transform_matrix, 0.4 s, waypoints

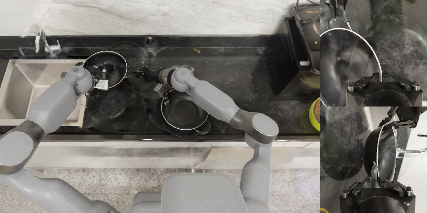R 680 195 539, 42 77 -47, 23 42 88, 19. L 611 338 503, 39 -4 -92, -92 8 -39, 4. Camera 25 33 1555, 43 2 -90, 1 -100 -2
right matrix: -0.878 0.227 0.420 0.680 0.478 0.417 0.773 0.195 0.000 0.880 -0.475 0.539; gripper: 0.019
left matrix: -0.093 -0.917 0.387 0.611 -0.996 0.084 -0.041 0.338 0.006 -0.389 -0.921 0.503; gripper: 0.004

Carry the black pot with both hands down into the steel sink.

right matrix: -0.916 0.188 0.354 0.606 0.401 0.431 0.809 0.300 0.000 0.883 -0.470 0.548; gripper: 0.000
left matrix: -0.012 -0.918 0.397 0.527 -1.000 0.008 -0.010 0.439 0.006 -0.397 -0.918 0.512; gripper: 0.001
